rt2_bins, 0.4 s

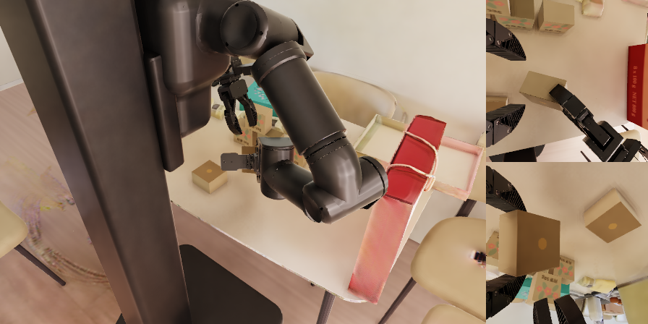R 243 -70 136, 58 53 -62, 48 39 79, 86. L 280 17 201, -10 -47 -88, -99 0 11, 69. Camera -519 -587 905, 61 47 -65, 61 -79 0

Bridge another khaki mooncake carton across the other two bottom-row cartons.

0 128 130 130 105 117 149 54 121 121 121 131 135 95 91
